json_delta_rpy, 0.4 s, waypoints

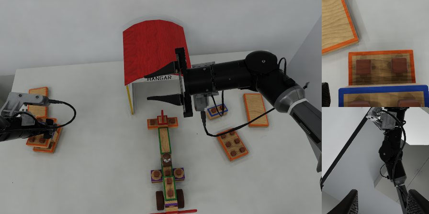R 344 18 325, 9 97 -21, -83 -4 -56, 44. L 405 364 88, 47 -10 -87, -22 -98 0, 92. Camera 31 36 772, 50 -6 -86, -11 -99 0

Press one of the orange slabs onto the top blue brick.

{"right": {"position": {"x": 0.1, "y": 0.1, "z": -0.2}, "rotation": {"roll": 0.0, "pitch": 0.1, "yaw": 0.0}, "grip": 0.48}, "left": {"position": {"x": -4.7, "y": 5.8, "z": 31.9}, "rotation": {"roll": 0.1, "pitch": -0.6, "yaw": 0.6}, "grip": 1.00}}
